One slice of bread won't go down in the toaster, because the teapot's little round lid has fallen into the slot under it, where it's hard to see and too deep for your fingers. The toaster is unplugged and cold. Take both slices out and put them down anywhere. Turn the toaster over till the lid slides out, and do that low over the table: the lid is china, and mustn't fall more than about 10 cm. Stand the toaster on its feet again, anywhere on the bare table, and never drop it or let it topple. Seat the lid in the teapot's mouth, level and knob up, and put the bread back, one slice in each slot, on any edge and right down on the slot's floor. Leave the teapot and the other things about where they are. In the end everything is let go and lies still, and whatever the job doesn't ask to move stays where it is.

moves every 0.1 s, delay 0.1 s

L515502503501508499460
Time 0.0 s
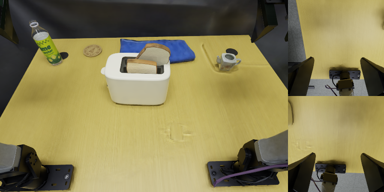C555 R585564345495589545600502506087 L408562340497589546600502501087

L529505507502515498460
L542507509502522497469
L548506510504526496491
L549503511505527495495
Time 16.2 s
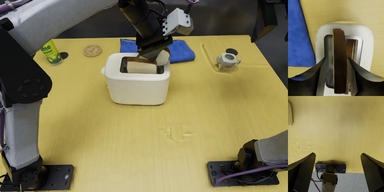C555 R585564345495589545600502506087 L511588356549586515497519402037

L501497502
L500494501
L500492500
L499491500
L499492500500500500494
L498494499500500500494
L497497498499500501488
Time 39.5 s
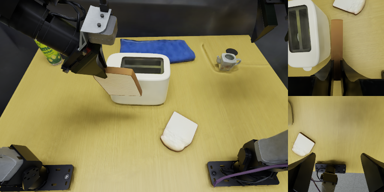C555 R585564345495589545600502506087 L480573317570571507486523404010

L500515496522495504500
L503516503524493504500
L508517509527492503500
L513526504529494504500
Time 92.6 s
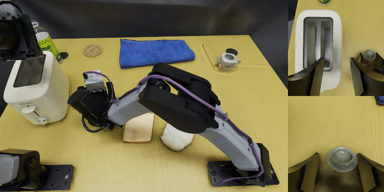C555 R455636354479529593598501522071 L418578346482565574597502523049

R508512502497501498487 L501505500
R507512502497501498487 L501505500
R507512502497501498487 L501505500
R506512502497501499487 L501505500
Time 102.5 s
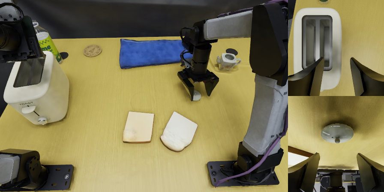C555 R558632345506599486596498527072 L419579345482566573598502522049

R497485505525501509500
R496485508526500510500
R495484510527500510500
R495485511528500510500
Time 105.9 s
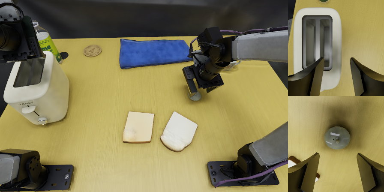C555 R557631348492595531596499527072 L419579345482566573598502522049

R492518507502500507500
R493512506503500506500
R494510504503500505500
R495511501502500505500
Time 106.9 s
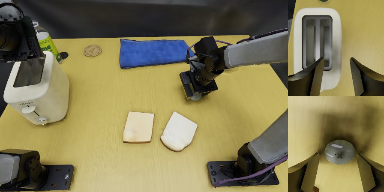C555 R555639351490594532596501527071 L419579345482566573598502522049

R496503498500500504487
R496503496499500504487
R496503495499500504487
R496503494498499504487
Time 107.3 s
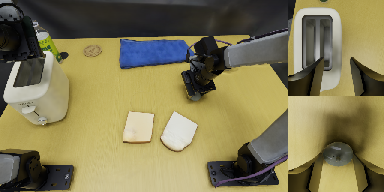C555 R555639352490593534596501527055 L419579345482566573598502522049

R496503494498499504487
R496503494498499504494
R496504494498500504494
R496504494498500504494
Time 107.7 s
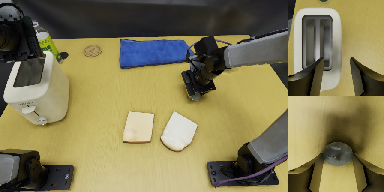C555 R555639352490593534596501527055 L419579345482566573598502522049

R496503494498499504504
R498492494498500503500
R499481495498500502500
R501471496497500500500
R502459498498501499500
R511456510500504500500
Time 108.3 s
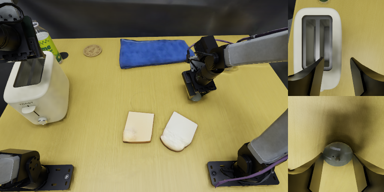C555 R556637351491595531596501527055 L419579345482566573598502522049

R522458516501507500500
R532463520500509500500
R526472514500507500500
R524477513498505500500
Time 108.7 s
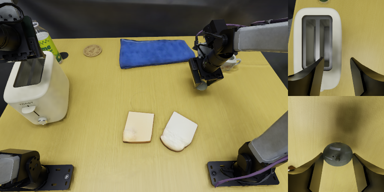C555 R562627359493594535598500519055 L419579345482566573598502522049

R525482514497506500500
R531480519497507500500
R526482515498506500500
R525481515498506500500
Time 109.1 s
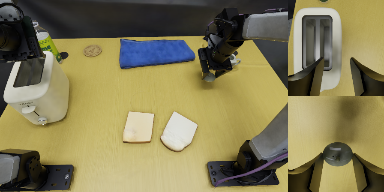C555 R572622367497593535600500509055 L419579345482566573598502522049

R525483515497506501500
R530482520497507501500
R526484514498506501500
R524485514498506501500
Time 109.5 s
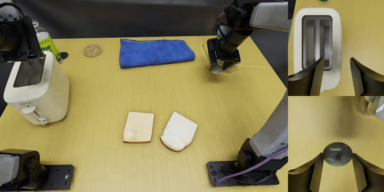C555 R579619374500594535600499501055 L419579345482566573598502522049

R524485515498506501500
R528485520498508501500
R526486515498507501500
R522488510497507501500
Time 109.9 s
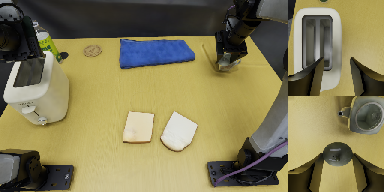C555 R589616383503593536600499493055 L419579345482566573598502522049

R516489507497506502500
R515490506497506502500
R514491504498506502500
R512491502498505502500
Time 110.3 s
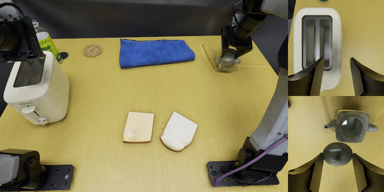C555 R594615387504594534599499489055 L419579345482566573598502522049

R509491501498505502500
R507492501498505502500
R507492501498505501500
R507492500498505501500
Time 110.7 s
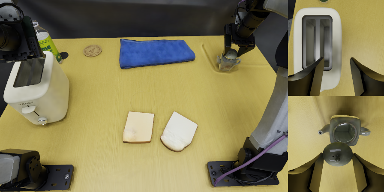C555 R596615389505594534599500486055 L419579345482566573598502522049

R508492500499505501500
R507492499499504501500
R506492497499504501500
R504492496499503501500
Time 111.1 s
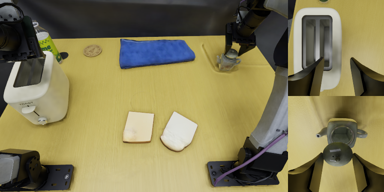C555 R598615391505594534599500485055 L419579345482566573598502522049

R502493496499503501500
R502493496499503501500
R502493496499503501500
R502492496499503501500
R502493496499503501500
R502492496499503501500
R502493496499503501500
R502492496499503501500
R502492496499503501500
R502493496499503501500
R502493497499503501500
R502493497499503501500
R502493497499503501500
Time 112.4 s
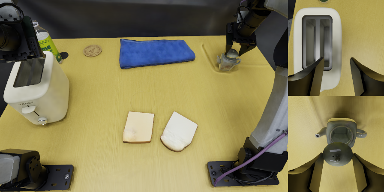C555 R598615391505594533599500484055 L419579345482566573598502522049

R502492496
R502492496
R502493497
R502495496
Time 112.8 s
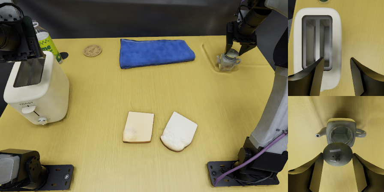C555 R598614391505594533599500484055 L419579345482566573598502522049

R502495497
R502495497
R502495497
R502495497
R502495497
R502495497
R506500506501501500500
R509505514502500499500
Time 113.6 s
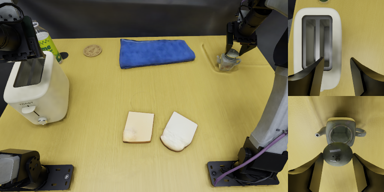C555 R599614390505594533599500483055 L419579345482566573598502522049

R508506515
R507511514
R506510513
R506506512503498499500
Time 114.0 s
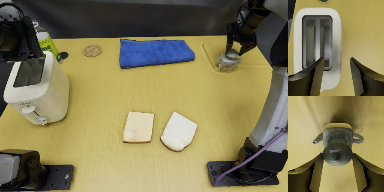C555 R601617394506595532598500482055 L419579345482566573598502522049

R504507508502498499500
R503506506502498499500
R502508505502498499500
R501509504
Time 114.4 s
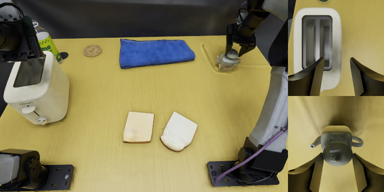C555 R601619394506595532598500481055 L419579345482566573598502522049

R501512503
R501515502
R501513502
R501510503
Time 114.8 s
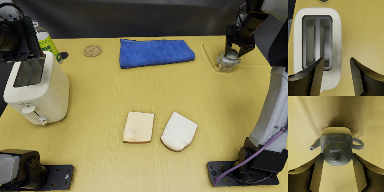C555 R601621395506595532598500481055 L419579345482566573598502522049

R501508503
R500509502
R498510502
R498508501
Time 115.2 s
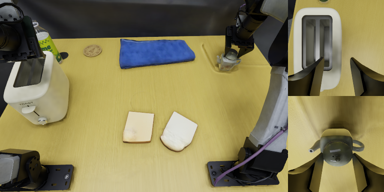C555 R601622395506594533598500481055 L419579345482566573598502522049

R499505502
R499505502
R498505502
R498505501
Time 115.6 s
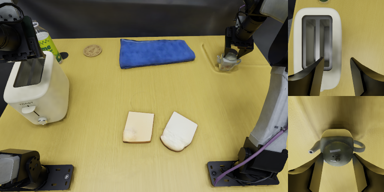C555 R601622395506594533598500481055 L419579345482566573598502522049

R499505501
R498505501
R498504501
R498504501
R498504501
R498504501
R499503501
R500502501
R500502500
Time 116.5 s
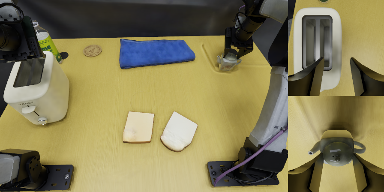C555 R602623395506594533598500482055 L419579345482566573598502522049

hold
hold
hold
R499502500
hold
hold
hold
R500502499
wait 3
R499501499499500501518
R498500499499500501518
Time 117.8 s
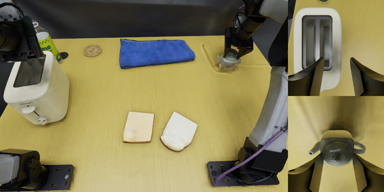C555 R602623395506594534598500482058 L419579345482566573598502522049

R498499499499500501513
R498499499
R498498499
R499498499
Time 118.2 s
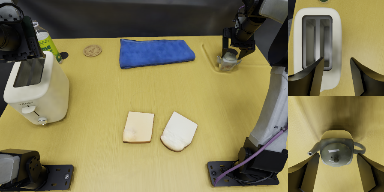C555 R602623395506594533598500482072 L419579345482566573598502522049

R498488499 L510507495499506504516
R498477499 L520513489497513508516
R491467492499499501500 L526517485496517510510
R483458485499498501500 L524515486497517511500
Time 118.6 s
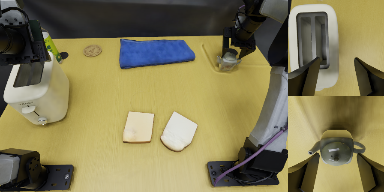C555 R602621396506594534598500482072 L424582343488568573599505511064

R477456477498497501500 L517514488498514512500
R466457472498492501494 L515514488498513512500
R459459470499488500494 L516514488498514513500
R457468468498486500487 L515512490498513512500
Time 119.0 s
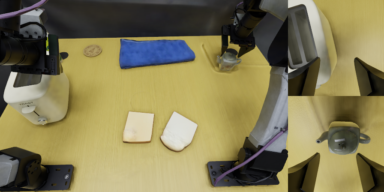C555 R596617392504595530599500487068 L431586339494569572599512496064

R457479469496483501487 L516513489498514512500
R458486470495482501487 L516514488498514513500
R463486472496484501487 L515514488498513512500
R461485471496483502487 L514513488499513512500
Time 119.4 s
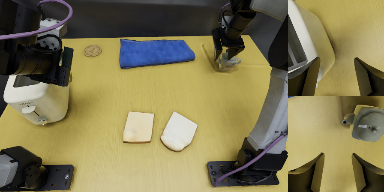C555 R584617384501597525600498503050 L438590335500571570596520479064

R459483471497482503487 L514514488499513513500
R461482473498483503487 L513513489499512512500
R459484472497483503487 L514514489498513513500
R458485472497483503487 L514515489498513513500
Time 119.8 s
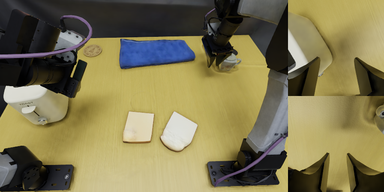C555 R573619377497598519598499521030 L445594331505573569589527464064

R461485473497484504487 L514517489498513513500
R460486472496483504487 L514519488497513514500
R460486471496483504489 L514518489497513514500
R463485471496484503492 L514517490498512514500
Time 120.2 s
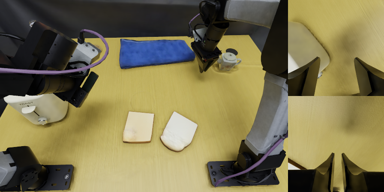C555 R560622370493599513592501539008 L453598327510575565579534449064

R461486469495483504494 L513518489498513514500
R460486468495483504500 L514519488498514514500
R464486469495484504500 L513517489498513513500
R463486467494484503500 L514517490499514513500
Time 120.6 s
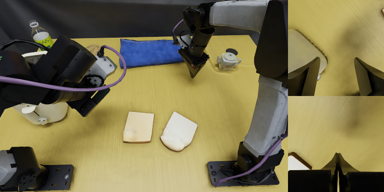C555 R548624364491599507583504555000 L459603323513579560566539436064

R462486467493483503500 L515517490499514514500
R465487468493484503500 L515517491499514513500
R464490466492484503500 L517517491500514513500
R464493465491483502500 L518515491500515512500
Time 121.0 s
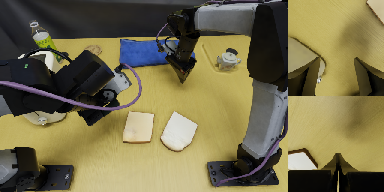C555 R538625358489599503574506567000 L464607319513582556554542427064

R467495467491485502500 L518514491500514511500
R466498466489484501500 L518514492500515511500
R465500466488484501500 L521513491500515510500
R467498469489485500500 L521511492500515509500
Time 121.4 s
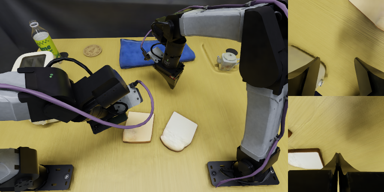C555 R528626351489599496561510579000 L469612315512585551538544418064

R464496469490484501500 L524511491500516509500
R463494469490483501500 L526509491499517509500
R467494470490485501500 L527508491499516508500
R466495468489484501500 L528508490498517508500
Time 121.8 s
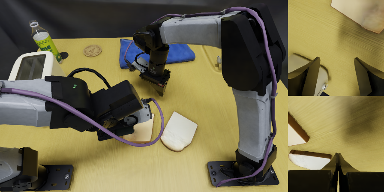C555 R516629344490599489546514588000 L475617312511587548520545413064

R467495467489484500500 L528510488498517508500
R469494469489485500500 L527510487497517508500
R481492474491490499500 L528512486497517508500
R494489480492495499500 L527512486497517508500
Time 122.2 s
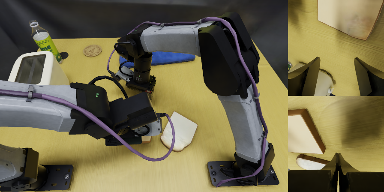C555 R505632338492598483531519593000 L481621309511589544503544410064

R502487486493499499500 L525512487497517508500
R502487489494500499500 L518508490498513506500
R502486490494500499500 L516506492498511505500
R502487490494500499500 L515505492498510505500
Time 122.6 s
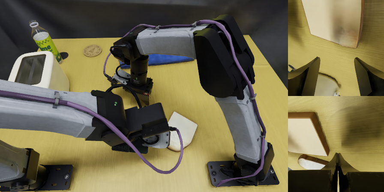C555 R504633336492598481528520594000 L487624306510591540489541410064

R502487490494501499500 L516506491498510505500
R502487490494501499500 L513507491498509505500
R502487490494501499500 L511507491498509505500
R502488490494501499500 L511506492498508505500
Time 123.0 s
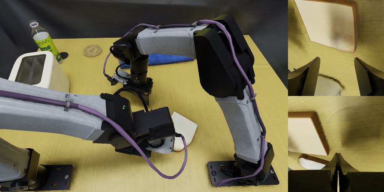C555 R504632336493598481527520594000 L490626304510592539482540410064

R502488490494501499500 L512506492498508505500
R502488490494501499500 L511505493498507505500
R502488490494501499500 L507505493498506504500
R502488490494501499500 L504504494499505504500
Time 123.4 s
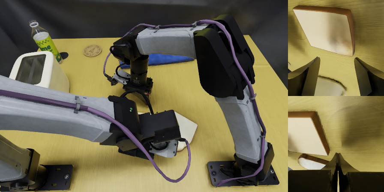C555 R504632336493598481527521594000 L493627304510592538477539411064

R502488490494501499500 L502503495499504504500
R502489491495501499500 L502503495499503503500
R504493491496500498500 L501503495499503503500
R505496493497500498500 L501503495499503503500
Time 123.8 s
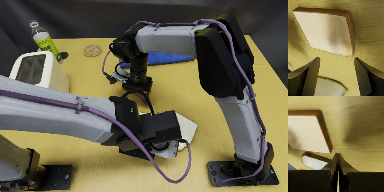C555 R503630335492597478527523593000 L493627303510592537476539411064

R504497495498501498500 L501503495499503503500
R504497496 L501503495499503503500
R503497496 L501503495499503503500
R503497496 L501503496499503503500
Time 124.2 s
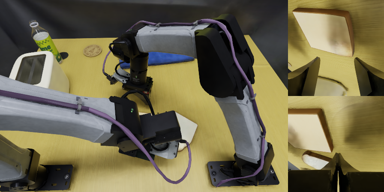C555 R503630335492597478527524593000 L493627303510592537475538411064

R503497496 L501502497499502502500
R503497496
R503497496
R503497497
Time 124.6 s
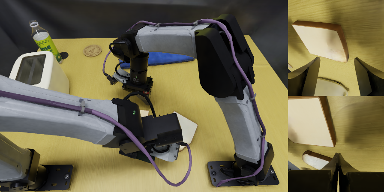C555 R504630334493597477528524593000 L494628302510593536473538411064

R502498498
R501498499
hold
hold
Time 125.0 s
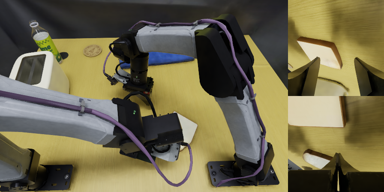C555 R504630334493597476528525593000 L495627302510593536473538411064

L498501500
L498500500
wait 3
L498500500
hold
